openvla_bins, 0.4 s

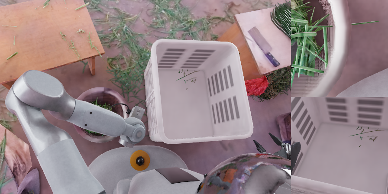R 488 167 898, -44 -68 59, 89 -23 39, 92. L -90 132 1073, -15 4 99, 90 43 11, 92. Camera 1307, 22 -25 -94

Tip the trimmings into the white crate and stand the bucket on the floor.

134 139 127 125 128 128 255 128 137 144 127 124 130 255
